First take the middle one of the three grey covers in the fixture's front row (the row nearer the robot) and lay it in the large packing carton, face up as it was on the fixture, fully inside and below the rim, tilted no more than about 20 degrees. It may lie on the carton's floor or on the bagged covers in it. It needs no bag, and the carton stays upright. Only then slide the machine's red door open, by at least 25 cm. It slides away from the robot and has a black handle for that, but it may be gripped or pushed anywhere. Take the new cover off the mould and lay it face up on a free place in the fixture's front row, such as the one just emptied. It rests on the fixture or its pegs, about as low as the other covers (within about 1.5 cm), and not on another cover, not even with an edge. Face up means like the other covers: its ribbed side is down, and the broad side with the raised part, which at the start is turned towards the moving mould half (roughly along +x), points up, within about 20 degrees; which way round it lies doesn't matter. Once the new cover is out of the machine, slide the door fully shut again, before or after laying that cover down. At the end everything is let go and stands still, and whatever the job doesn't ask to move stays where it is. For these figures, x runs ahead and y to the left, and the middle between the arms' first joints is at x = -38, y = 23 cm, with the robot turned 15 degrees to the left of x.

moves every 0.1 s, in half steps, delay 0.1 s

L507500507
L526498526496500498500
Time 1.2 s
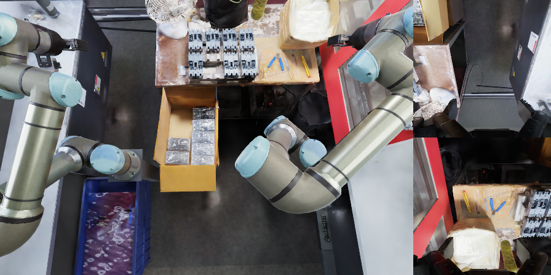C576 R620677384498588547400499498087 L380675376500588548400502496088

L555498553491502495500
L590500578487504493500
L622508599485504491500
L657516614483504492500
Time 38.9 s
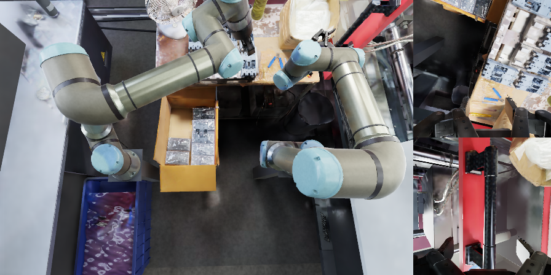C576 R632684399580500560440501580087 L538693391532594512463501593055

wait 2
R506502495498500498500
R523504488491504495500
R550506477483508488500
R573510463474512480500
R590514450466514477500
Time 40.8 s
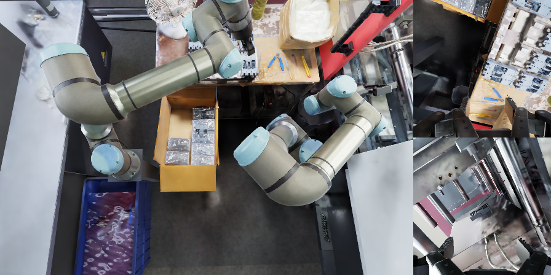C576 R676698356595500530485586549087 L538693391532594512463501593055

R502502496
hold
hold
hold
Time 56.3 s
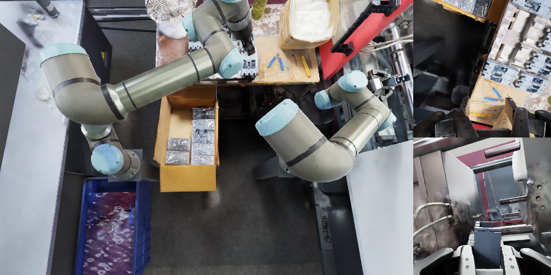C576 R688704362596499527527517405030 L538693391532594512463501593055

R437556468
R462536479
R483518492
R496506496
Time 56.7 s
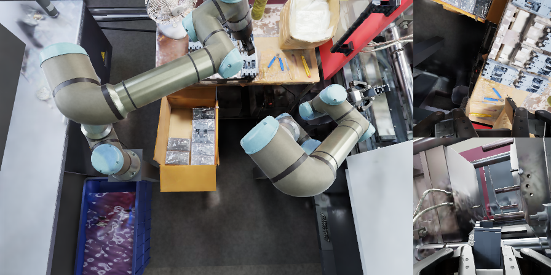C576 R677713356596500529529517406030 L538693391532594512463501593055

hold
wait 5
R495502511502496502490
R480502540508484503490
R453502583519466508490
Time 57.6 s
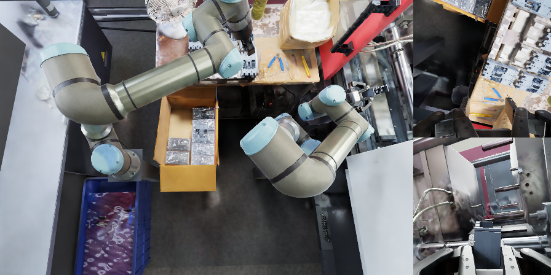C576 R676714357595501531530518406030 L538693391532594512463501593055

R421500624529448513490
R385500649538434521490
R346500661541422528490
R308500658540414539490
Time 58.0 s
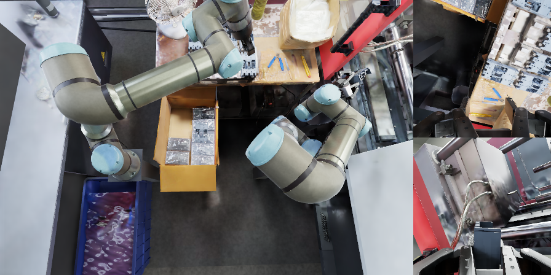C576 R660715379579501561556539427030 L538693391532594512463501593055

R274500641536408547490
R247500614529406552490
R234500579521406556490
R233502545513410555490
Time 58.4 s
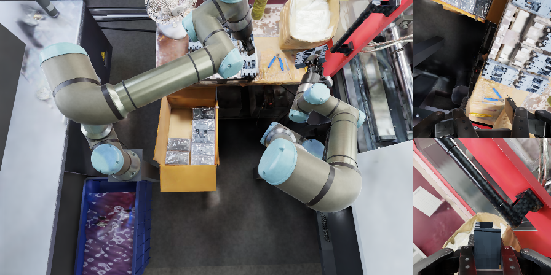C576 R617715403531501595568570477030 L538693391532594512463501593055

R248502511505416554490
R276502485498424546490
R314500469494436539490
R360500467493452529490
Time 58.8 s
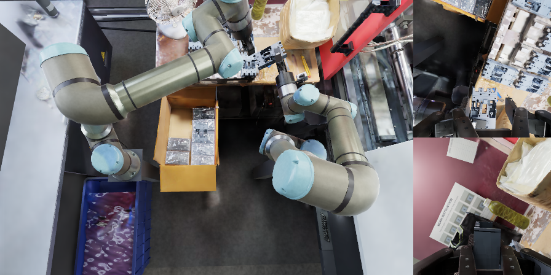C576 R573716405479500598544589509030 L538693391532594512463501593055

R415498476495472516490
R465498489499488508490
R492496499
hold
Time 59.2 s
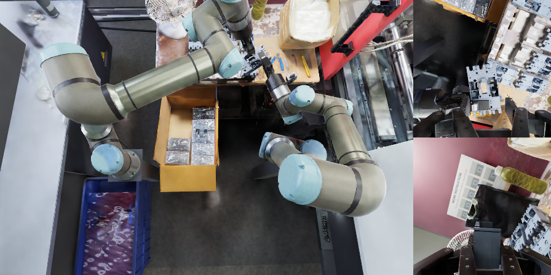C576 R558716401462500593532594513030 L538693391532594512463501593055

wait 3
L504512502500498502500
L508524501498496502500
L510532503498494502500
L510532501496494502500
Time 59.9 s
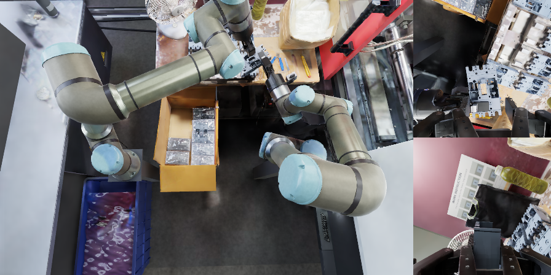C576 R558716401462500593532594513030 L539695392531594512461501592055

L512532501496494502500
L512534501496494502500
L512532501
L508526501498496502500
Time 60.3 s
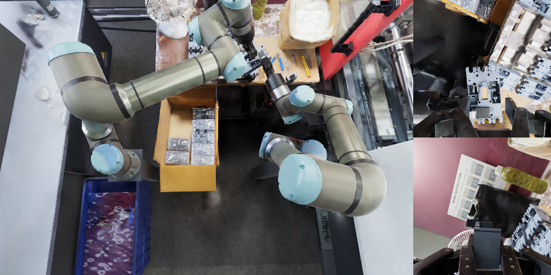C576 R558716401462500593532594513030 L541701392530595512458502591055

L510524501498496502500
L510524501498494502500
L510526501
L508526501498496500500
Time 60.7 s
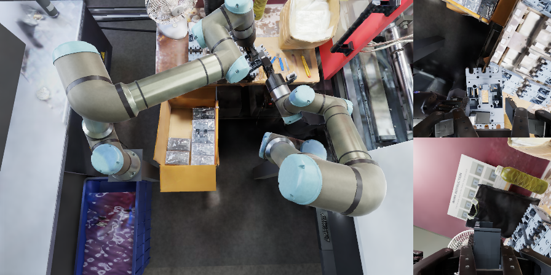C576 R558716401462500593532594513030 L543705393528595511455503589055

L508526501498496502500
L508522501
L508520501498496502500
L508516499
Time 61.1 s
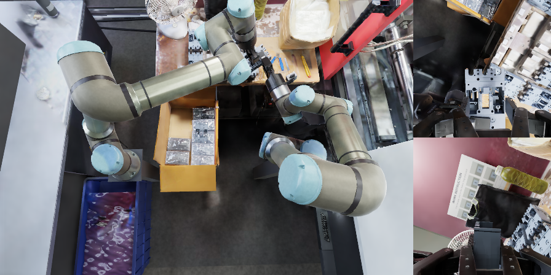C576 R558716401462500593532594513030 L544709393527596511453503588055

L508514499
L506512499498498500500
L504514500
L504512500
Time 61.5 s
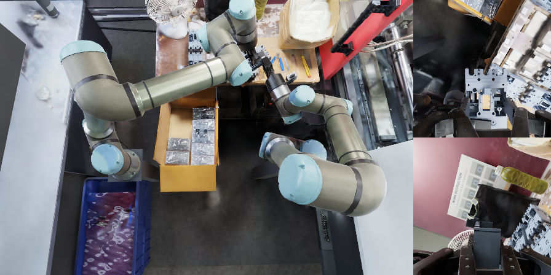C576 R558716401462500593532594513030 L545712393527596511452504587055

L504510502500498500500
L502510500
L502510500
L502508500
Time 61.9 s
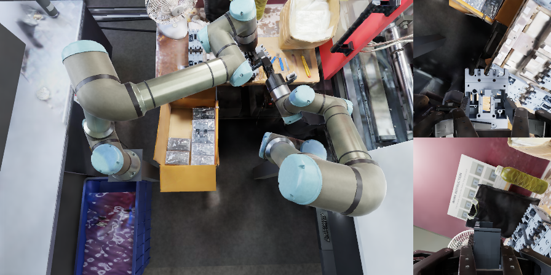C576 R558716401462500593532594513030 L545713393526596511450504587055

L504508500
L502508500
L502508500
L502508500
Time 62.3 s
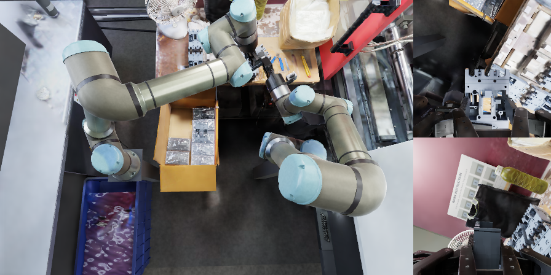C576 R558716401462500593532594513030 L546714393527596511450504587055

L502508500
L502508500
L502508500
L502508500
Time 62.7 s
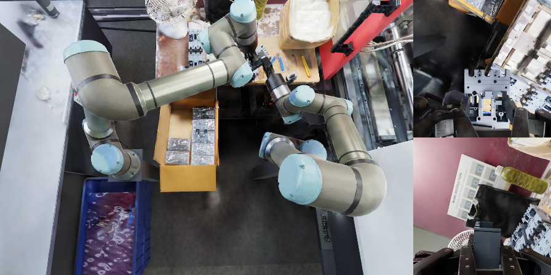C576 R558716401462500593532594513030 L546715393527596511450504587055

L502506500
L502506500
L502506500
L502506500
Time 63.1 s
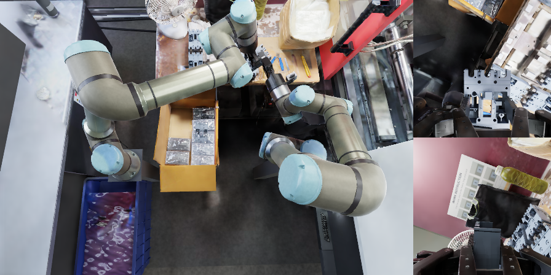C576 R558716401462500593532594513030 L546716393527596511450504587055

L502506500500500500460
L502504500500500500460
L502504500500500500460
L500502500500500502462
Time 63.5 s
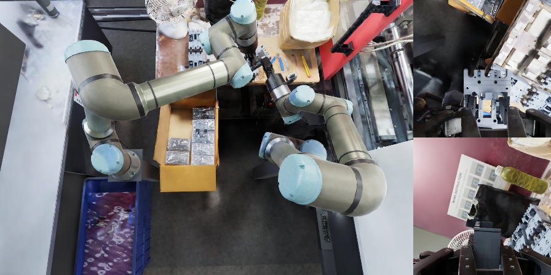C576 R558716401462500593532594513030 L546717394527596511450504587030

L500502500500500502478
L500502498500500500480
L500502498498500500480
L500500498498500500480
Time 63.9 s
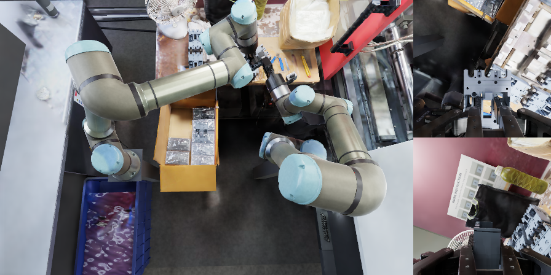C576 R558716401462500593532594513030 L546717394526596511450504587021

hold
hold
hold
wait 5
R500500500500500500525
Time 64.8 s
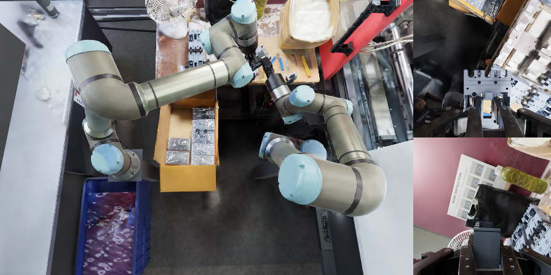C576 R558716401462500593532594513030 L546717393526596510450504587020

R500500500500500500525
R500500500500500500525
R500502500498500500517
R500502500498500500505
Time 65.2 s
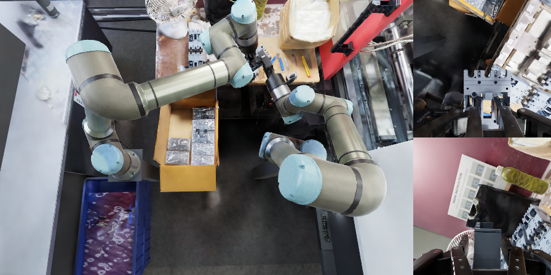C576 R558716401462500593532594513052 L546717393526596510450504587020

hold
hold
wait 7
R508498497 L494502497
R514496497 L489504495
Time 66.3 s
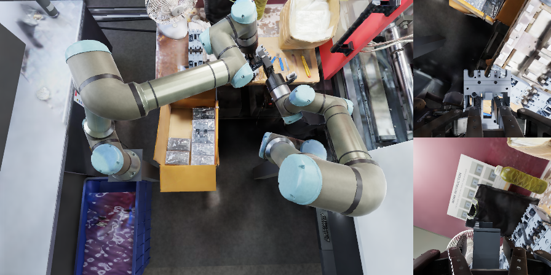C576 R558716401462500593532594513054 L546717393526596510450504587020

R518496496 L485504491
R514498497 L487502493
R514498495 L487502493
R512498495 L489502493
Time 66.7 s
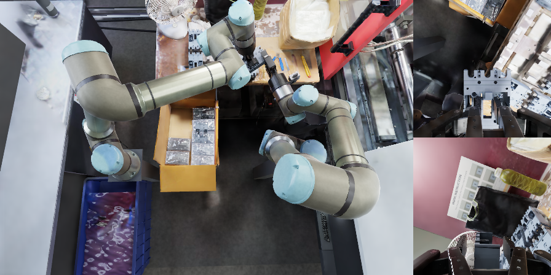C576 R561715401462500593532594513054 L544718392526596510450504587020

R510498495 L491500493
R508498497 L491500495
R508498497 L493500495
R508500497 L491500495
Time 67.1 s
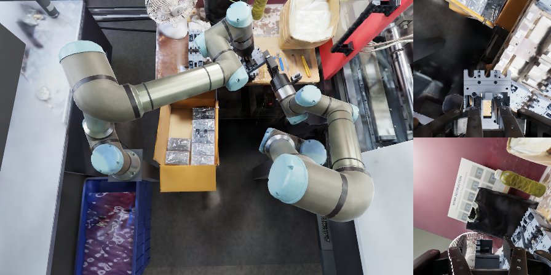C576 R562715400462500593532594513054 L542719391526596510450504587020

R508500497 L494500497
R506500497 L494500497
R506500497 L496500496
R506500497 L494498497
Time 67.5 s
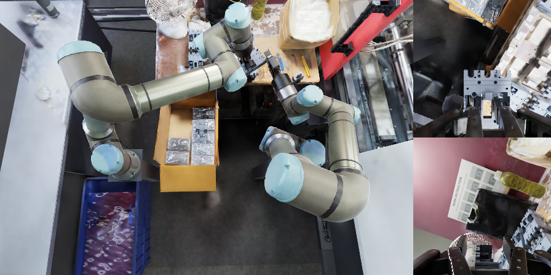C576 R564714400462500593532594513054 L541719391526596510450504587020

R506500497 L496498496
R504500498 L496498496
R504500498 L496500496
R506500497 L494500497
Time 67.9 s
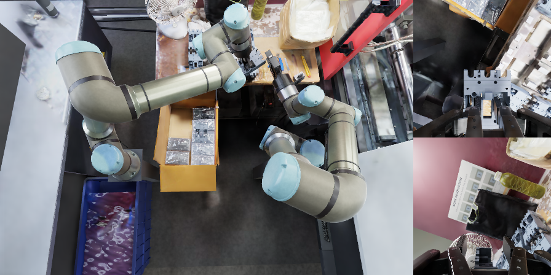C576 R565714400462500593532594513054 L541719390526596510450504587020

R506500497 L494500497
R504500498 L496498496
R504500498 L496498496
R504500498 L496500496
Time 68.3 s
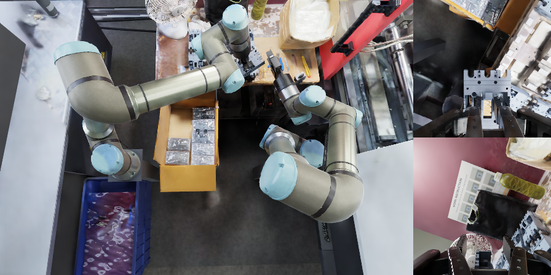C576 R566714399462500593532594513054 L540719390526596510450504587020

R504500498 L496500498
hold
hold
hold
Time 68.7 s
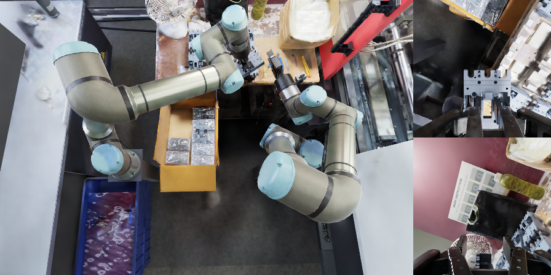C576 R566713399462500593532594513054 L539720389526596510450504587020

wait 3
L500502502500496500490
L497510508496488502490
L495522516492476505490
L492536527489464507490
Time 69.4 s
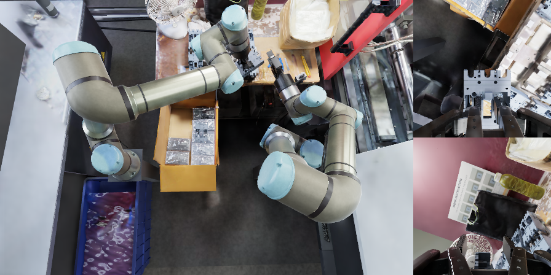C576 R566714399462500593532594513054 L539720390525596510446505584020

L489546535487452507490
L486554541485444509490
L482560544483440510490
L480562544483436512490
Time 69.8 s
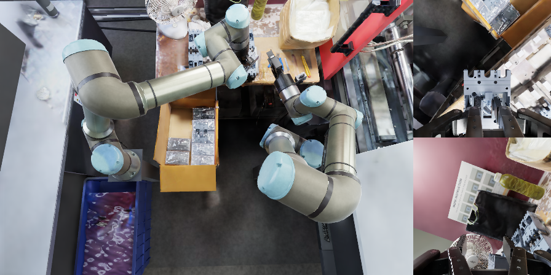C576 R566714399462500593532594513054 L537728396517598508423508563020

L478564544485434511490
L478562542487436513490
L477560538487440513490
L477552534489446513490
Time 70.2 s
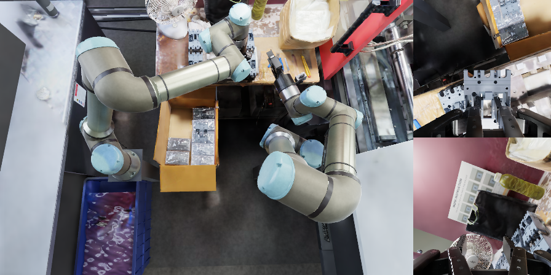C576 R566714399462500593532594513054 L533739404508600504404506527020

L480546528493454511490
L484536522495466509490
L491524513496478504490
L497512506498490502490
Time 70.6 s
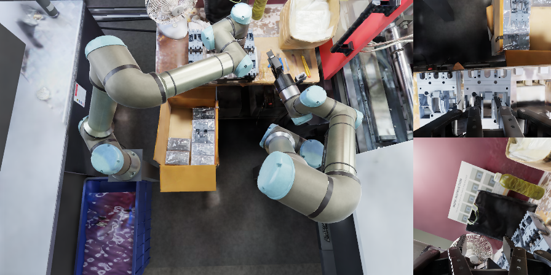C576 R566714399462500593532594513054 L530746409501600501400501499020

L500506502
L500504502
L500504500
hold
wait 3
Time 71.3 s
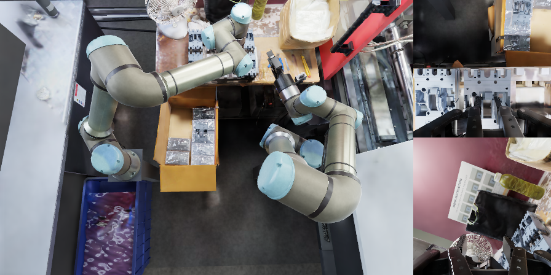C576 R566714399462500593532594513054 L529747409500600500400500497020

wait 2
R502500502
R509496507498504504500
R519492514497508510500
R530486521494514519500
R539484527492516525500
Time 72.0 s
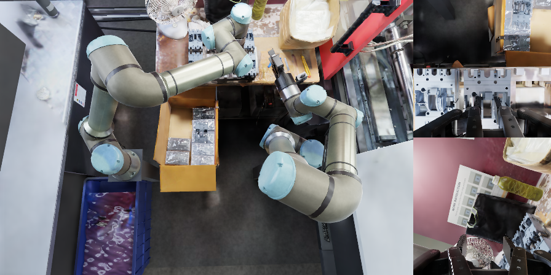C576 R568713401465500594528595510054 L529747409500600500400500497020

R547480532491520529500
R555476535491524535500
R564474536492528539500
R570472538492532545500
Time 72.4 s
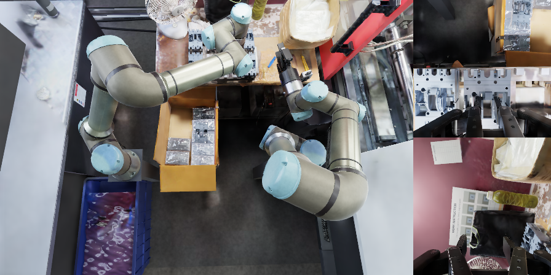C576 R577709406478500598510599502054 L529747409500600500400500497020

R574470537494534547500
R578468535497534553500
R581468529501536554500
R583466527503538556500
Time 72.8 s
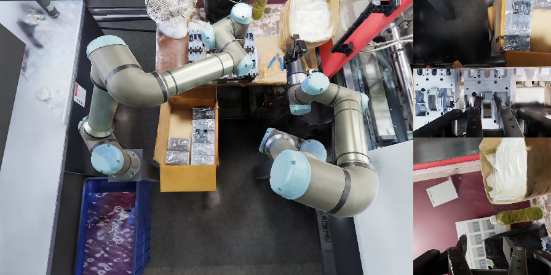C576 R591704413500500600479598500054 L529747409500600500400500497020

R582466521507540556500
R582466515511540557500
R579468507515540559500
R575466503517538557500
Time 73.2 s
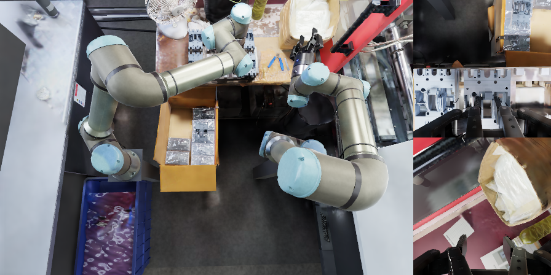C576 R607698416526499597447583515054 L529747409500600500400500497020

R570468498521538554500
R566468492525538552500
R561470484527538550500
R554472481528536546500
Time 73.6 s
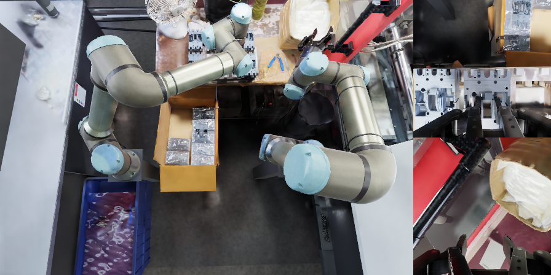C576 R620693415549500587428557540054 L529747409500600500400500497020

R546474478530536539500
R540476476529534535500
R534476475529530533500
R528480473529526529500
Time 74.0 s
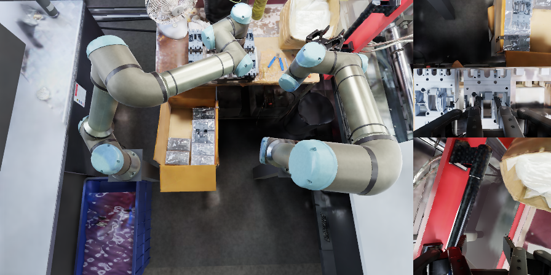C576 R629688411568500574429528565054 L529747409500600500400500497020

R520482476526524524500
R516486478522520518500
R512488483517516514500
R509492487513512511500
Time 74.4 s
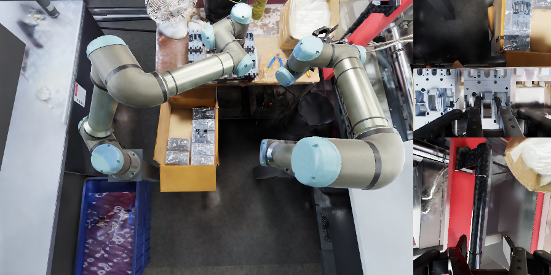C576 R633685406578499563437507577054 L529747409500600500400500497020

R503494494509506507500
R502496498
hold
hold
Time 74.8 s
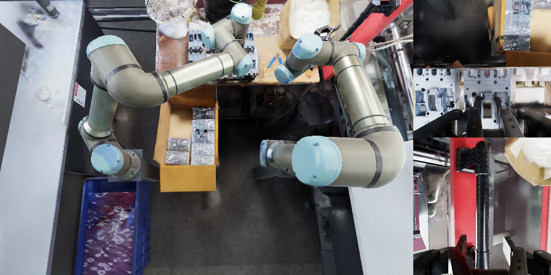C576 R633684405580500560440500580054 L529747409500600500400500497020

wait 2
R509500507 L500506500
R519500514 L500514500
R526500520 L500518500
R526498520 L500518502
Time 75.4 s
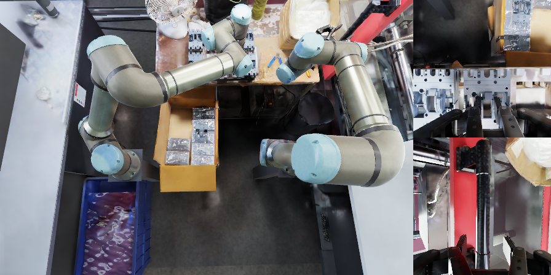C576 R636684406580500560440501580054 L529749409500600500400500497020

R517498514 L500510502
R517498514 L500508500
R520498516 L500506500
R526498522 L500508500
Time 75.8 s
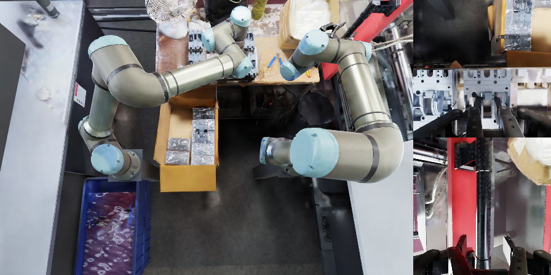C576 R639684409580500560440500580054 L529751409500600500400500497020

R528498522 L502508502
R519500514 L500506500
R517500514500502500493 L502504500
R520498516500500500493 L500502500
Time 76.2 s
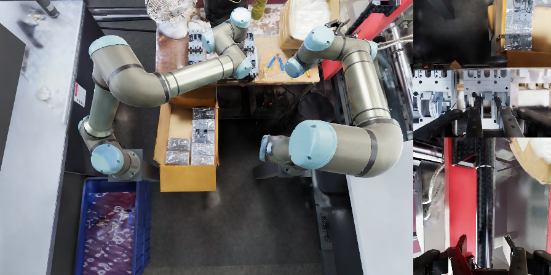C576 R643684412580500560440500580054 L529752409500600500400500497020

R526498522500500500493 L502502502
R528498522
R526500522 L502504502
R526498520 L500502500
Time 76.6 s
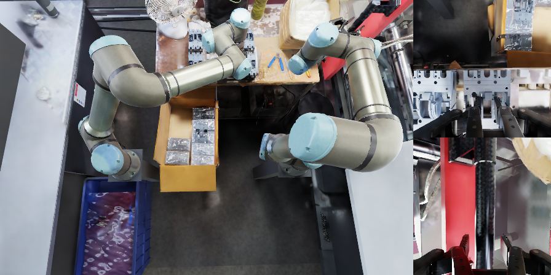C576 R648684415580500560440501580047 L529753409500600500400500497020

R515498513 L500502500
R507498505 L500504500
hold
R500500498
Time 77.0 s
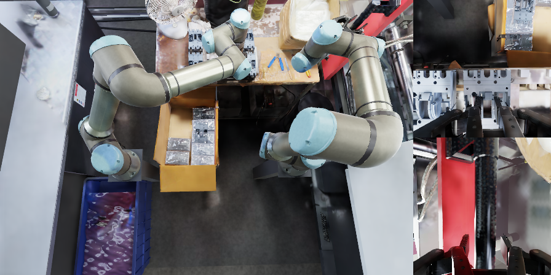C576 R650684417580500560440501580047 L529753409500600500400500497020

R500500496500502500500
R499500494
R501500492500504500500 L500500500500500500525
R501498490500504500500 L500500500500500500525
R501500486500506500500 L500500500500500500525
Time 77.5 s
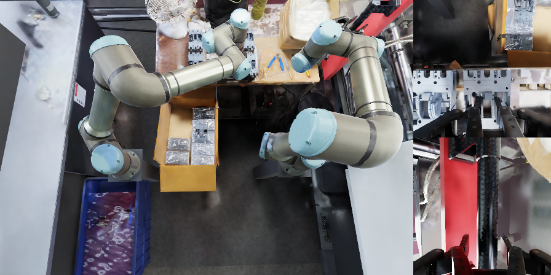C576 R650684416581500559441501581047 L529753409500600500400500497025

R501500484500506500500 L500500500500500500516
R502500478500508500500
R504500474500508500500
R503500470500510500500 L500488500
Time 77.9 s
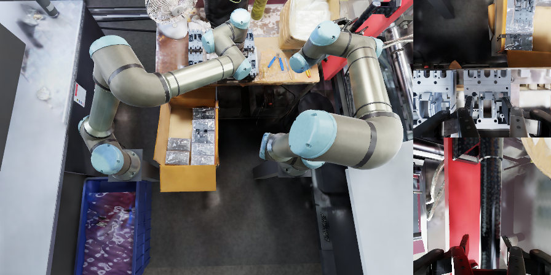C576 R650684413583500556444501583048 L529753409500600500400500497045

R503500468500512500500 L500476500
R505500465500512500500 L500466500
R505500463500512500500 L502460502
R505500465500512500500 L502460502
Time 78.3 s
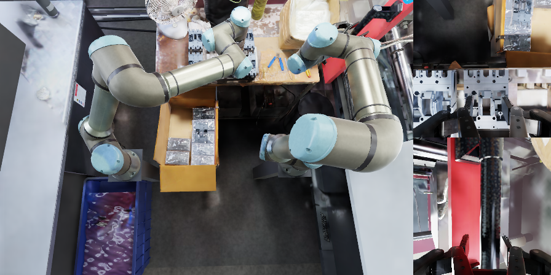C576 R651684408586500551449500586048 L529750409500600500400500497045

R504500476500508500500 L502470502
R502500478500508500500 L502472502
R502500474500508500500 L502472502
R503502464500512500500 L502464502
